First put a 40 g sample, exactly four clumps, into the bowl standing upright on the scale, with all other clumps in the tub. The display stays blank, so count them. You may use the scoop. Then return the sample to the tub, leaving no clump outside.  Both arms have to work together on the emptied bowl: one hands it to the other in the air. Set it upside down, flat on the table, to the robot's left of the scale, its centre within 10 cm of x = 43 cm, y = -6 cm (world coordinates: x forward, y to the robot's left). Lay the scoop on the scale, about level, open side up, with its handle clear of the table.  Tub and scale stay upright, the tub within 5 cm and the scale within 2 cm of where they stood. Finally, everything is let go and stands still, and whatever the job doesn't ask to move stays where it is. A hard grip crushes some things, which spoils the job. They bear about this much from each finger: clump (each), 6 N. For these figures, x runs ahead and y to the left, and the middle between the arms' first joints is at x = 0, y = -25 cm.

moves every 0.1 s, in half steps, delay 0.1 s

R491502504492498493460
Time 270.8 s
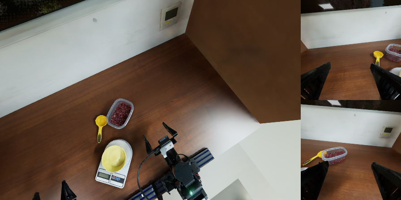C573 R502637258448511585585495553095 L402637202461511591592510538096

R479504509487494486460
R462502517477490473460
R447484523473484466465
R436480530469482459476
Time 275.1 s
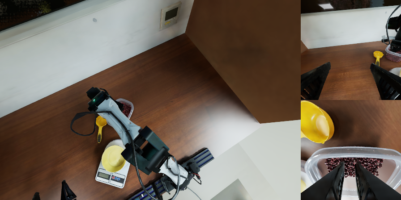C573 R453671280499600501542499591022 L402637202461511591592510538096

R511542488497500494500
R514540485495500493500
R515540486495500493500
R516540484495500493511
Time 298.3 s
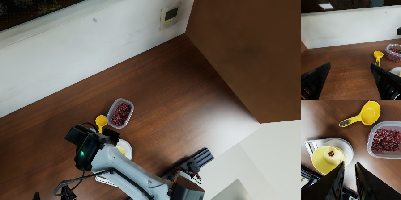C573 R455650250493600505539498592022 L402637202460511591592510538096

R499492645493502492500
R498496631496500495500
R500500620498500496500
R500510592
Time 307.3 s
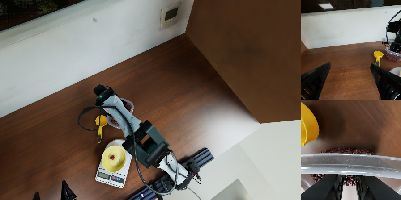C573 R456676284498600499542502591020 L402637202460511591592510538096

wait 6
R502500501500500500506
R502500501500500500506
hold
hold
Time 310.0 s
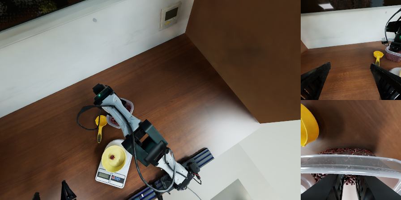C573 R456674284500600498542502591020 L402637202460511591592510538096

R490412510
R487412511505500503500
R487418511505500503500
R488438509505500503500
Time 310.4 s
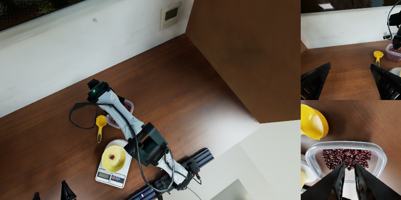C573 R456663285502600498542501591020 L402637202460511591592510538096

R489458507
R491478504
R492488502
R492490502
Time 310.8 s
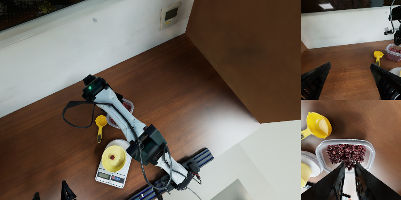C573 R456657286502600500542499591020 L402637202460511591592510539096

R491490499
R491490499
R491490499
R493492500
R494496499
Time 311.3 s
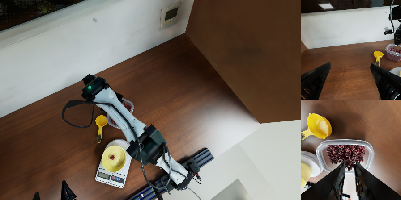C573 R456656286501600501542499591020 L402637202460511591592510539096

R495498497
R497500498
hold
hold
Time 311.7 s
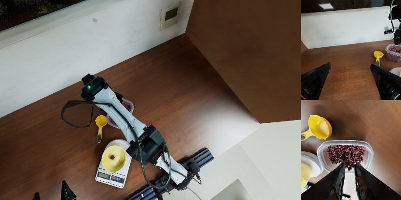C573 R455656286501600501542499591020 L402637202460511591592510539096

hold
R498488480
R497478461
R498466425501498503500
R499446395502498508500
R496432371510494519500
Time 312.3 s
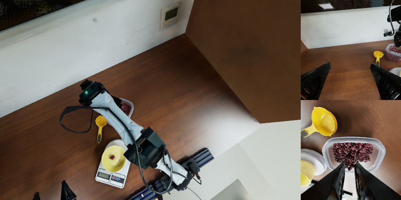C573 R455657276505600497540500591020 L402637202460511591592510539096

R497436355511492525500
R504454342508490526500
R505472344507490525500
R509490362504492521500
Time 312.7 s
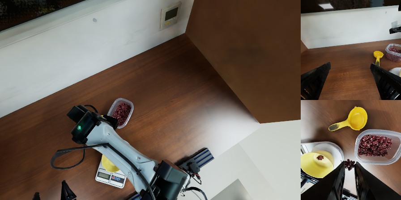C573 R453649251491600504532499595020 L402637202460511591592510539096

R509502378505494519500
R506528413504498514500
R506550441501502510500
R507564472501504505500
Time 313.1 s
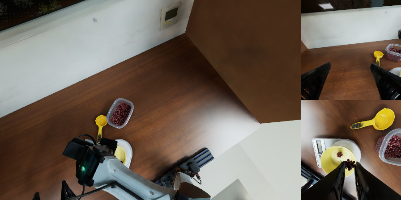C573 R451654233482598505527500596020 L402637202460511591592510539096

R511566485
R508550493
R511542497
R510530499
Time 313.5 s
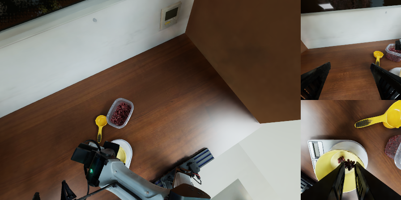C573 R450662232479598506528500596020 L402637202460511591592510539096

R513522498
R512514500
R512512500
R512512500
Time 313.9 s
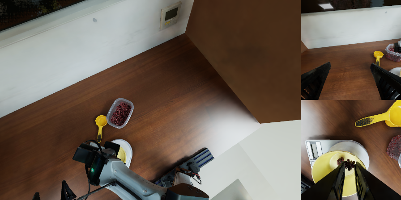C573 R450663231480598505528500596020 L402637202460511591592510539096

R512510500
R509506501
R503500502
hold
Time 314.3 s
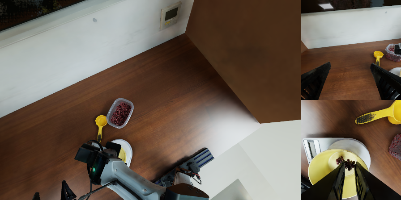C573 R452665231481598505528501596020 L402637202460511591592510539096

R501496503
R501496503
R499496502
R499496502
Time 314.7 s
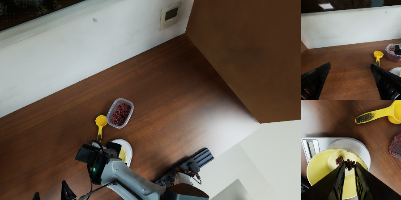C573 R452665231482598506528500596020 L402637202460511591592510539096

R500494500
R500496500
R500496500
R500496500
R500496500
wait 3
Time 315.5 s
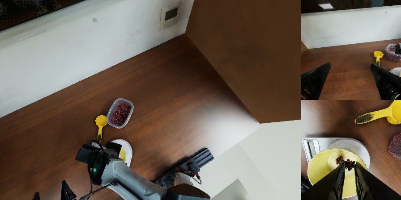C573 R452665231481598506528500596020 L402637202460511591592510539096

hold
R500500500500500500510
R500500500500500500510
R500500500500500500506
hold
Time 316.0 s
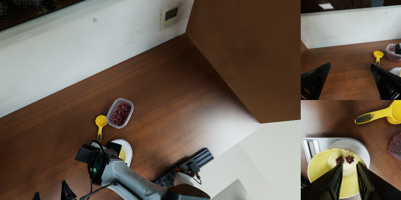C573 R452665231481598506528500596029 L402637202460511591592510539096

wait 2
R499480497
R500458496
R498426496
R486400501502500504500
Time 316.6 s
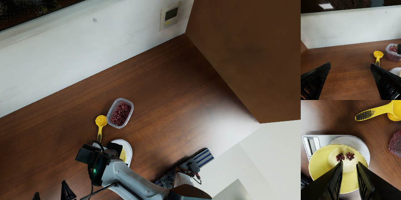C573 R454663230484599505528500596029 L402637202460511591592510539096

R480404526501504505493
R487422546499506502493
R499456585497508494495
R505484619494510487500
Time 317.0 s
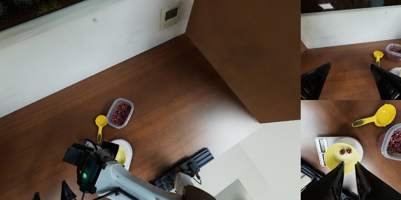C573 R454647236484599506533499595022 L402637202460511591592510539096

R512512639491510479500
R515522645490508478500
R511522636491504483500
R508524625492502486500
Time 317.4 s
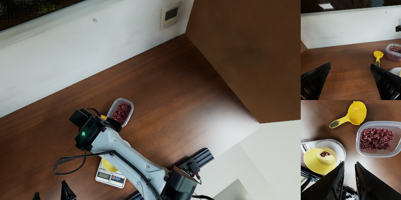C573 R457648257494600504542499591022 L402637202460511591592510539096

R506534596494498490500
R503544578495494493500
R505542551497494494500
R503538539498494496500
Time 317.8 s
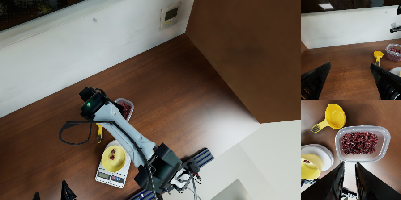C573 R459653273499600501544499590022 L402637202460511591592510539096

R502526524498494496500
R499520518
R498518515
R496516514
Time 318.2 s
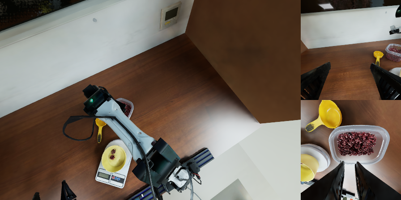C573 R460654274500600500543499590022 L402637202460511591592510539096

R496514514
R497514512
R500514507
R502508504
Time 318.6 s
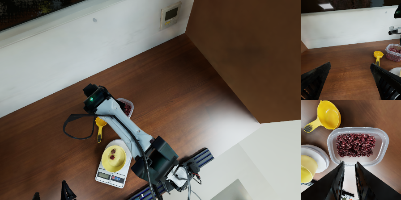C573 R459656276501600500542500591022 L402637202460511591592510539096

hold
hold
hold
hold
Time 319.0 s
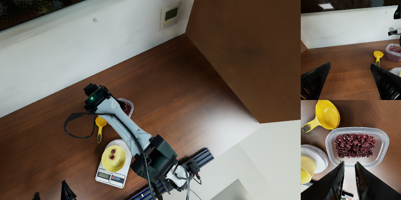C573 R459656276501600500542500591022 L402637202460511591592510539096

hold
R499516502
R499536502
R502562501
R510578494496500495500
R515570490494500494500
R513560489494500494500
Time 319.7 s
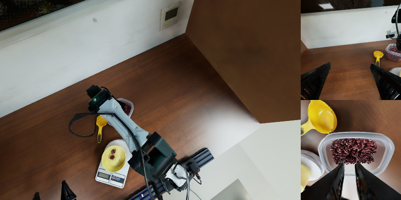C573 R458665278499600501542499591022 L402637202460511591592510539096

R512552491496500495500
R510552490
R513544489496498495500
R513542489496498495500
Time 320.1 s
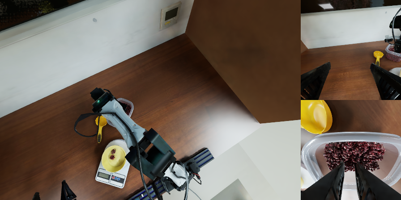C573 R458671278500600501542499591022 L402637202460511591592510539096

R512540491
R511540488495500497500
R514540485494500494500
R515540483492500493500
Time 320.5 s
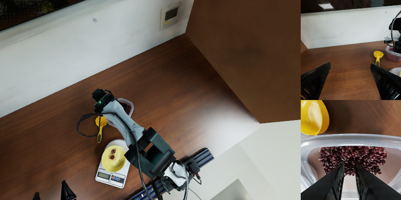C573 R458672279498600503541498591022 L402637202460511591592510539096

R515538483492500493511
R515540483492500493511
R516540481492500493495
R515540479490500494490
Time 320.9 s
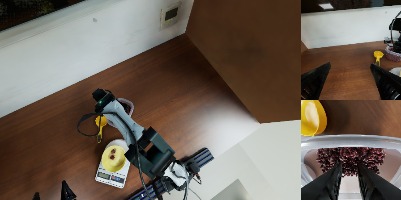C573 R458673280499600505542496591028 L402637202460511591592510539096

R514540476490500494505
R513540473487500495510
R513542473487500495495
R513542473488500493490
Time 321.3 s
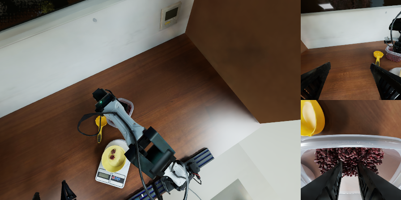C573 R458673281499600505542496591028 L402637202460511591592510539096

R512542472488500493505
R511544469487498495510
R513544470487498495495
R513544470488498493490
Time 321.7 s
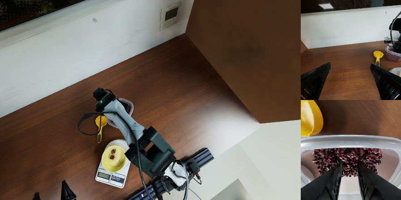C573 R458673281499600506542495591028 L402637202460511591592510539096

R510544467485498494505
R511544465485498494510
R511546465485500494494
R512542468485500494489
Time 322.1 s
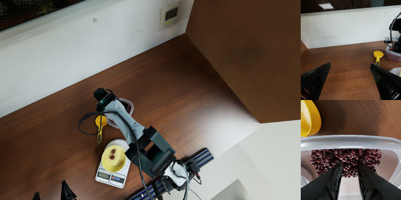C573 R459673282499600507542494590028 L402637202460511591592510539096

R511542465485500494494
R510544462482498494500
R510544462482498494500
R510542462482498494500
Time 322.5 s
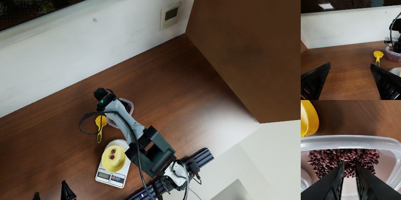C573 R459673283499600508542493590022 L402637202460511591592510539096

R510540462482500494500
R510538462482498494500
R500500500500500500500
R500500500
R502500497
R500500493
R500500493
R500500493
R500500493
R500500493
R500500493
R498500492
R498500492
R498500492
R498502492498500499517
R498504492498500499517
R498504492497500501491
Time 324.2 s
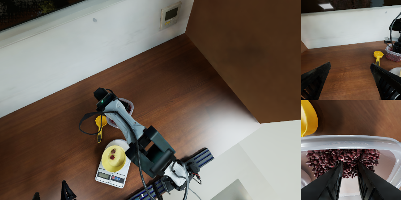C573 R459674282499600507542494590038 L402637202460511591592510539096

R500502493500500500483
R500502493500500500509
R500502493501500498517
R500502493500500500491
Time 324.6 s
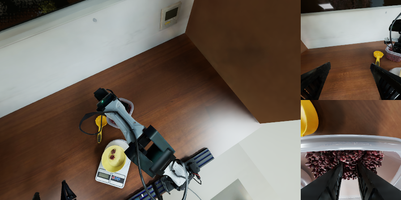C573 R459674282499600506542495591038 L402637202460511591592510539096

R498502492500500500483
R500502493501500498504
R499502495503500499511
R499502495503500499494
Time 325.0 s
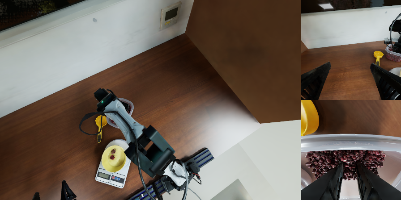C573 R459675282499600506542495591033 L402637202460511591592510539096

R499502495502500501489
R498498496502500501494
R498498499
hold
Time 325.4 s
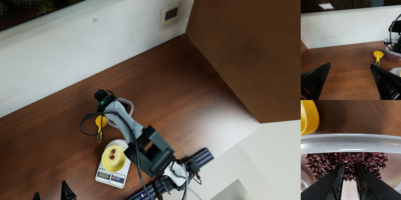C573 R459676281499600506542495591022 L402637202460511591592510539096

hold
R498498499
hold
R500500500
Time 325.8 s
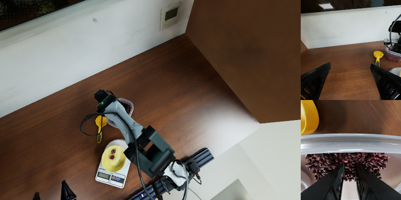C573 R459676281499600506542495591022 L402637202460511591592510539096

hold
hold
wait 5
R500500500500500500506
R500500500500500500506
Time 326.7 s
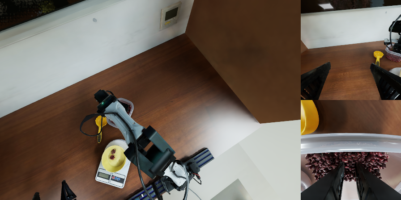C573 R459676281499600507542494591023 L402637202460511591592510539096

hold
hold
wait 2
R499500497497500501493
R499500497498500499493
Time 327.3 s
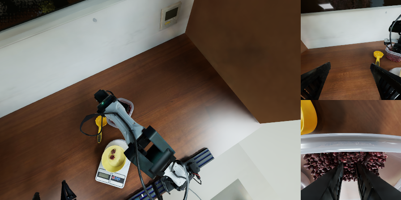C573 R459676281499600507542494591025 L402637202460511591592510539096

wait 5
R500500504
R498500503
hold
hold
R498500503
hold
hold
R499500502500500500506
R499502502500500500506
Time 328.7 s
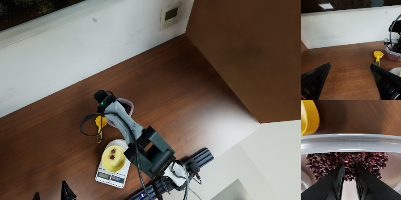C573 R459675281499600507542494590023 L402637202460511591592510539096

hold
hold
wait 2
R500502500499500502493
R500502500499500502493
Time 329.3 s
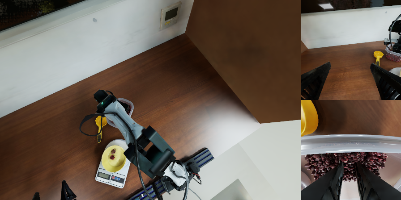C573 R459675281499600507542494590025 L402637202460511591592510539096

hold
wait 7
R495494504
R488488509
R488470509498498499500
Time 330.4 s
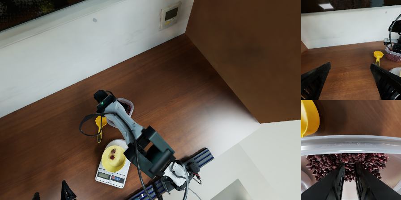C573 R458676281500600506542494591021 L402637202460511591592510539096

R490454510497498501500
R493428508497500501500
R492410507496498502500
R490410506495498504500
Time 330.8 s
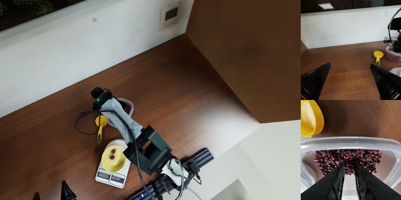C573 R458668281503600503542496591021 L402637202460511591592510539096

R489420507497498505500
R494442506
R496456507498500503500
R500470504
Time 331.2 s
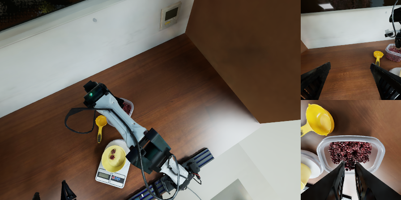C573 R457659281503600501541498591021 L402637202460511591592510539096

R499478506
R500482504
R500484504
R500484504
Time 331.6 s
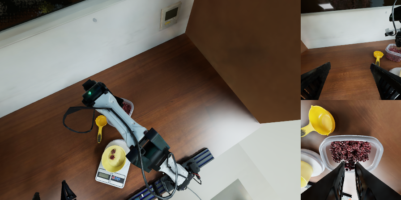C573 R457658281503600500542499591021 L402637202460511591592510539096

R500486504
R501490503
R499494502
hold
